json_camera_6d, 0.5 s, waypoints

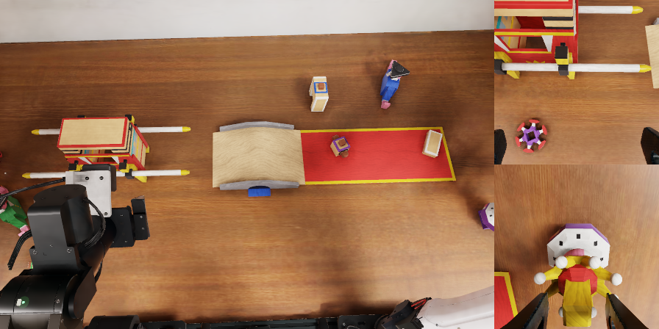R 548 87 700, -1 36 93, 4 93 -36, 38. L -230 69 614, -4 -33 94, 100 -4 3, 89. Camera 793, 0 -36 -93
{"right": {"position": [0.548, 0.087, 0.700], "rotation": [0.999, -0.037, 0.022, 0.043, 0.933, -0.358], "gripper": 0.038}, "left": {"position": [-0.230, 0.069, 0.614], "rotation": [-0.033, -0.942, -0.335, 0.999, -0.045, 0.027], "gripper": 0.089}}

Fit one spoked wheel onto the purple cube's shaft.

{"right": {"position": [0.550, 0.088, 0.707], "rotation": [1.000, -0.001, 0.016, 0.007, 0.929, -0.371], "gripper": 0.038}, "left": {"position": [-0.230, 0.069, 0.614], "rotation": [-0.034, -0.943, -0.331, 0.999, -0.045, 0.023], "gripper": 0.091}}
